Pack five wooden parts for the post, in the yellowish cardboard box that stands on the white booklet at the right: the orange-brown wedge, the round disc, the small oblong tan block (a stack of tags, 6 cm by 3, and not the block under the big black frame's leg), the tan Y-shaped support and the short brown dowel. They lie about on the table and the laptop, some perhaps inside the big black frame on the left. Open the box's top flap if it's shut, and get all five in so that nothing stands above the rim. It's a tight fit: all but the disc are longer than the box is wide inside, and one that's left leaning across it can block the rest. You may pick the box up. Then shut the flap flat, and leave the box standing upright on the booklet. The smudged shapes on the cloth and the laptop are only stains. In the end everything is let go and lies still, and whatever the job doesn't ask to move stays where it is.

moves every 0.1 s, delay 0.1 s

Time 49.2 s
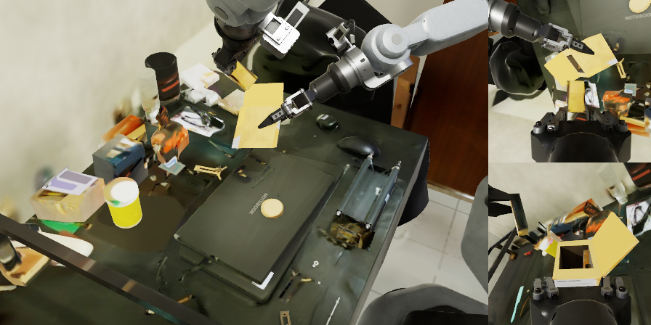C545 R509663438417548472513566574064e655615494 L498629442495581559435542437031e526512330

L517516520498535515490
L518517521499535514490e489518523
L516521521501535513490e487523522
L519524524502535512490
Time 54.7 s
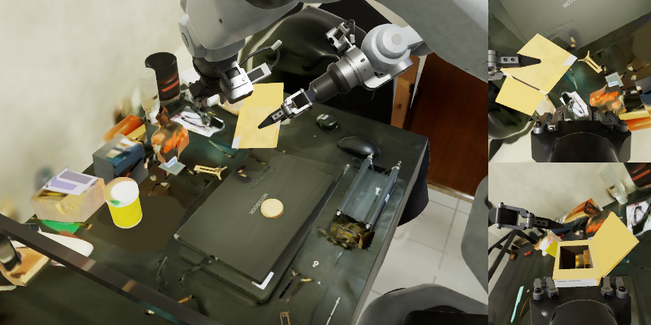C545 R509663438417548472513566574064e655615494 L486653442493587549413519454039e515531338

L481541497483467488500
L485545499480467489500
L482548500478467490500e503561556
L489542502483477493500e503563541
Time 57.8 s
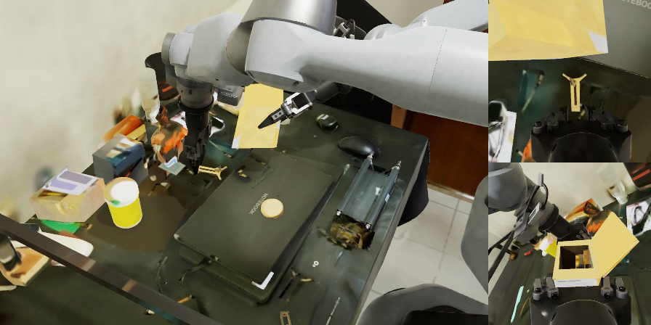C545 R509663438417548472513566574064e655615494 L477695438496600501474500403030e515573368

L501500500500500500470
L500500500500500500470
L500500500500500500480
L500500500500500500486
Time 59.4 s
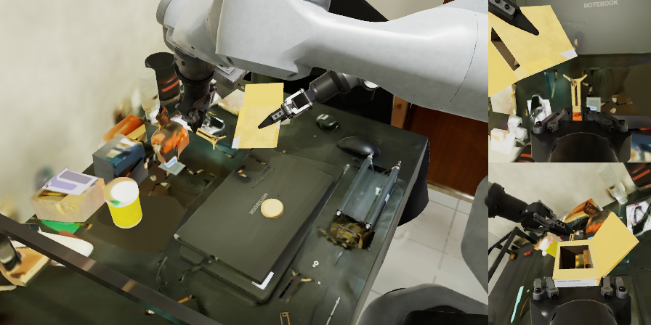C545 R509663438417548472513566574064e655615494 L478665440493595529442520421014e509552342

L515448504517526508490
L515448505517525509490e507475463
L523452511516525510490e508475473
L526459510514524511490
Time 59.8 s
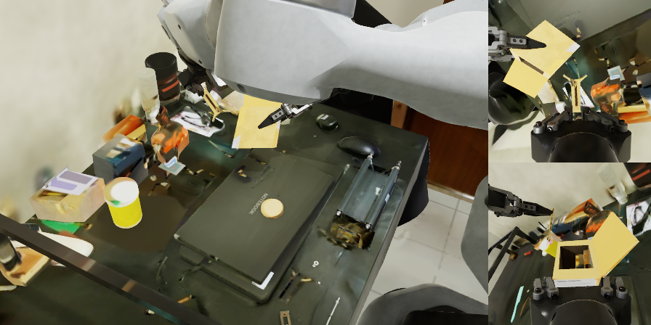C545 R509663438417548472513566574064e655615494 L483643444497584555414526456014e510544324

L540477516513523510490
L547490519513521510490
L556500522511521509490
L556505522510519508490
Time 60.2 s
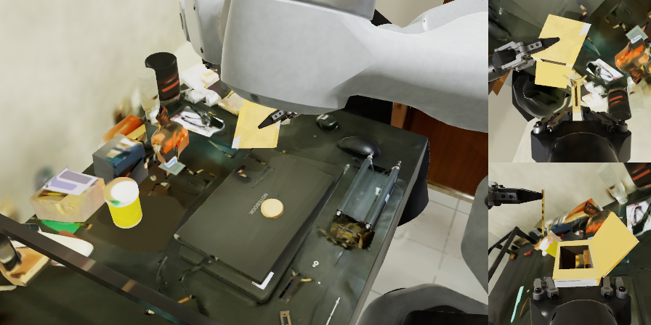C545 R509663438417548472513566574064e655615494 L495634450503573569402517486014e511541318

L538516515507512505490
L521527506503506501490
L506521500e498505509
L502509500e500498506
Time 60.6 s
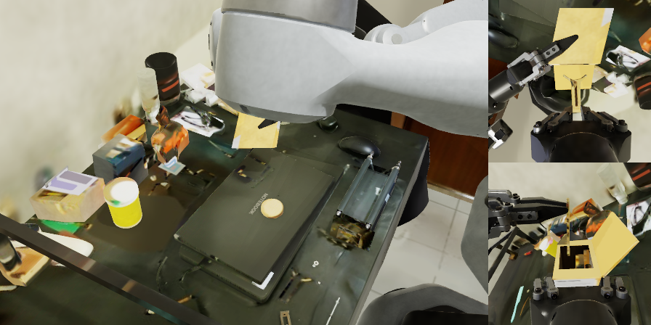C545 R509663438417548472513566574064e655615494 L510641457511566575401510506014e510546321

hold
hold
hold
hold
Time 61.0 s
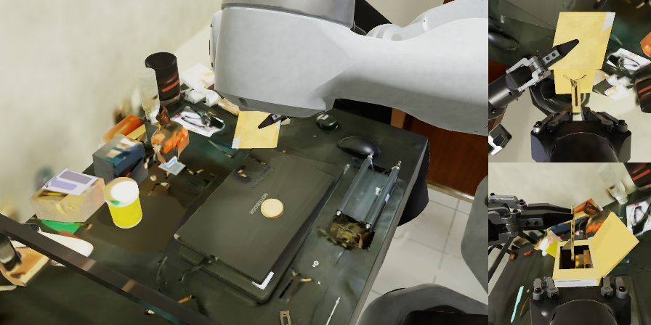C545 R509663438417548472513566574064e655615494 L510642457511566575401510506014e509546322

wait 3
L501502499500501501490
L502504498500501502490
L502510492
L502515487
L500519483
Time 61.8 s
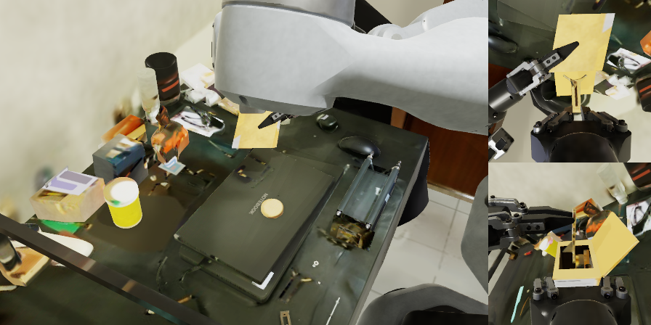C545 R509663438417548472513566574064e655615494 L511643455511566575401508507014e509546322

L501520483
L501519484
L501519483
L500512489
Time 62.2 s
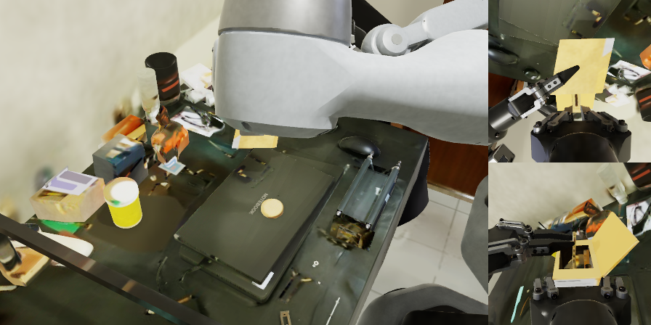C545 R509663438417548472513566574064e655615494 L511650449511566575401508507014e509549319

L500506495
hold
hold
L501501499500500500514
L500501499500500500512
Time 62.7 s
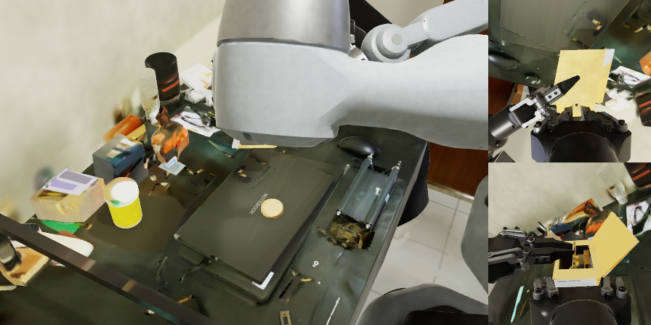C545 R509663438417548472513566574064e655615494 L511652448511566574401508507014e509550318

L500500500500500500510
hold
hold
hold
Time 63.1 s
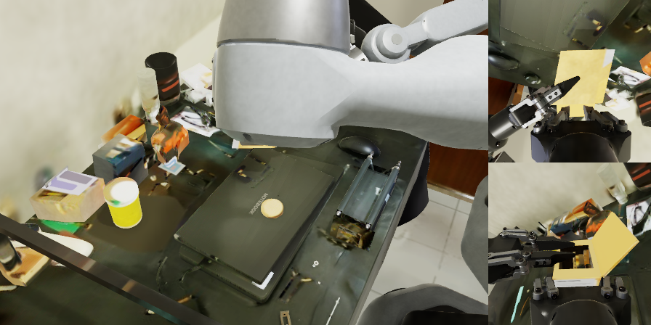C545 R509663438417548472513566574064e655615494 L511652447511566574401508507025e509550318

hold
L499485499
L497471499
L495473483499491497500
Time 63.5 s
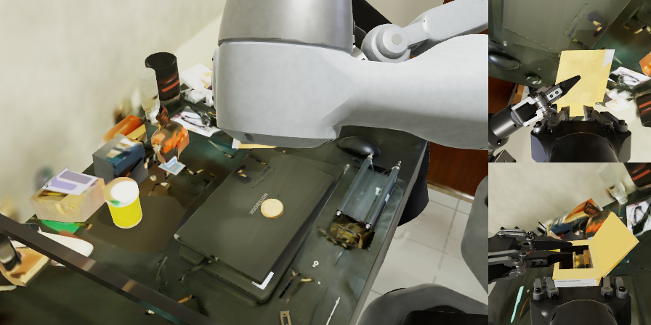C545 R509663438417548472513566574064e655615494 L511652447511567574401508507025e509549317

L495487464498482493500
L501506456496478488500
L503514460495478487500
L504519464492478485500
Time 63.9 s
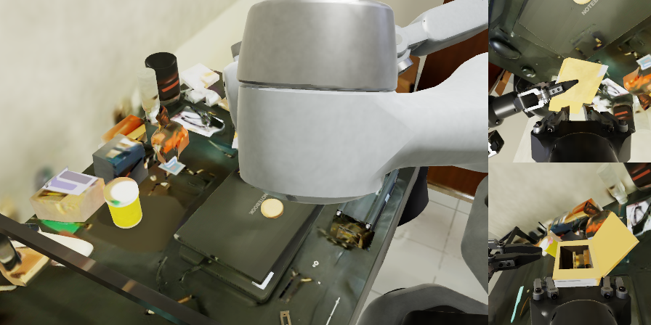C545 R509663438417548472513566574064e655615494 L508646436500568573403518484025e513547303

L503521466489477482500
L502522470484477480500
L501522472480478479500
L498522475474478479500
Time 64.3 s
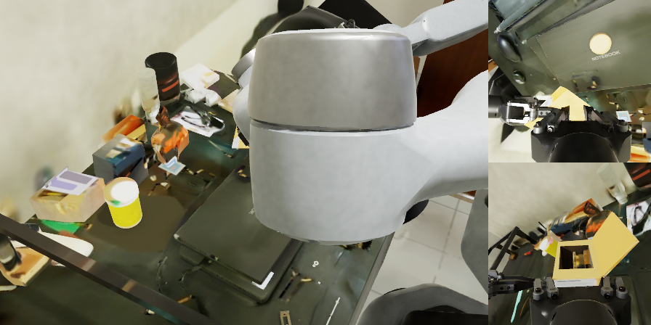C545 R509663438417548472513566574064e655615494 L509655420497580559422535448025e515548297

L495523474470477478500
L495526476466477479500
L493532475462476481500
L495532485470483487500
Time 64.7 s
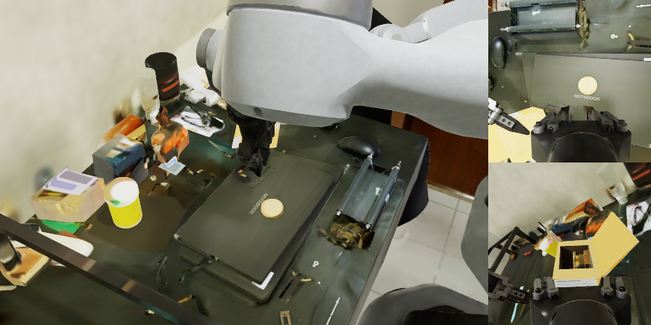C545 R509663438417548472513566574064e655615494 L512667407517597515463520409025e511544319

L494530493480489493500
L497518497491495497500
L498507499
hold
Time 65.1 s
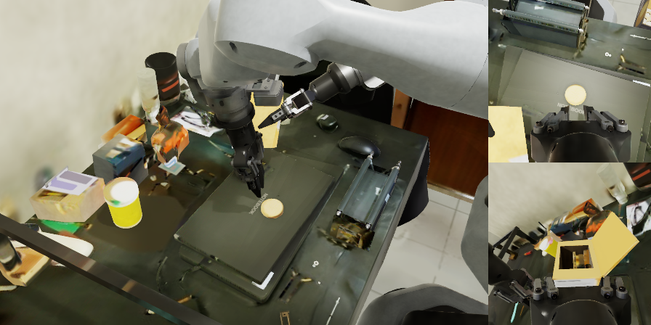C545 R509663438417548472513566574064e655615494 L511676404527596494476501403025e509548339

hold
hold
L502505499500500501533
L506510498500500501533
L510513497499500499524
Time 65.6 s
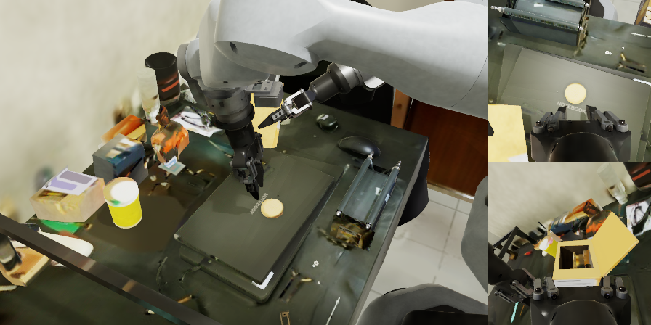C545 R509663438417548472513566574064e655615494 L511677404526597494476501403034e509548339

L511514497499500499507
L508515498
L508516498
L507514498
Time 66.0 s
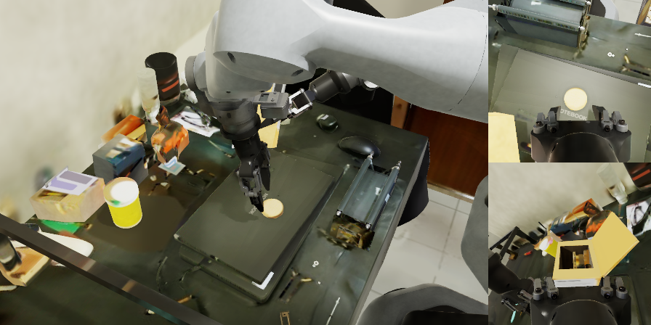C545 R509663438417548472513566574064e655615494 L514682403526596494477500403058e509551339

L505510499e498510499
L503506500e498508498
L502504501
hold
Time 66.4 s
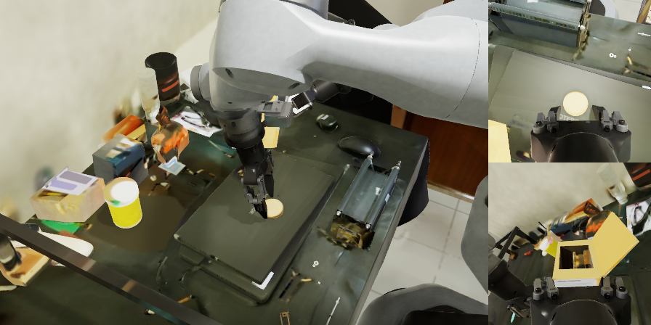C545 R509663438417548472513566574064e655615494 L516686402526596494476500403058e508554340

hold
hold
hold
L501500500500500500460
L501500500500500500460
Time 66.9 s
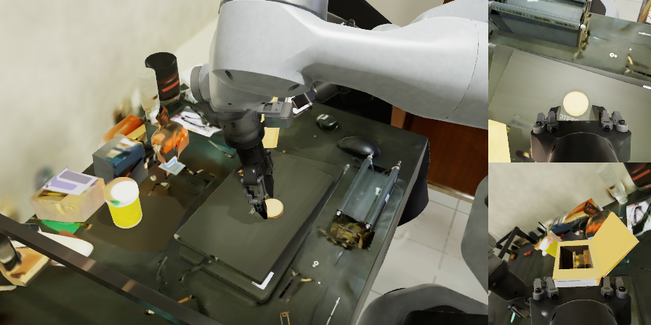C545 R509663438417548472513566574064e655615494 L516686403526596494477500403058e508554340

L500500500500500500460
L500500500500500500460
L501500500500500500460
L501500500500500500460
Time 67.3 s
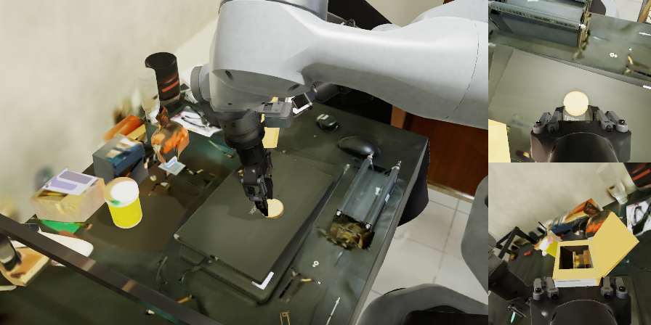C545 R509663438417548472513566574064e655615494 L516686403526596494477500403041e508554339

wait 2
L500484500
L499469501
L495452513513510506490
L495446521525520511490
